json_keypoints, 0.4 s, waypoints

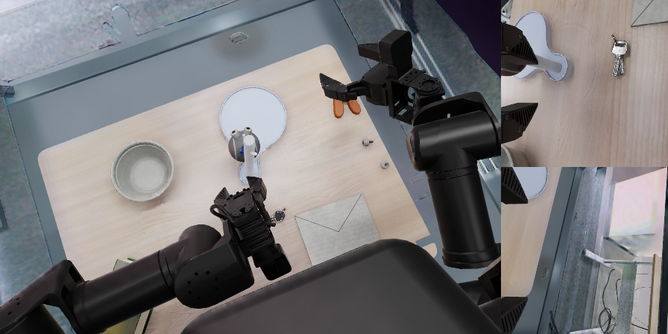R 480 -335 141, 78 24 -58, 28 -96 -1, 108. L 302 -29 104, 54 -10 -84, -3 99 -13, 50. Camera 146 8 904, 23 -10 -97, -38 -92 0
{"right": {"points": [386.3, -363.5, 210.6, 461.7, -273.9, 141.6, 498.0, -396.5, 140.5]}, "left": {"points": [237.6, -16.8, 204.8, 301.0, 6.0, 99.6, 303.1, -63.0, 109.0]}}

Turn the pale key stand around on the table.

{"left": {"points": [233.4, -45.1, 196.1, 315.6, -29.4, 103.3, 299.0, -96.9, 103.3]}}
